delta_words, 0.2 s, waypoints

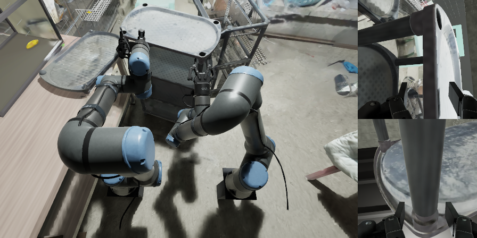R 122 666 676, -4 -49 87, -100 -5 -8, 53. L -171 646 787, -12 38 92, 14 -91 40, 54. Camera 1447, 2 88 47, 100 -2 0

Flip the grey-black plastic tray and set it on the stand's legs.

R right 4 down 15 near 34 tipaway 0 open 2 L right 4 up 15 near 40 tipaway 0 open 17
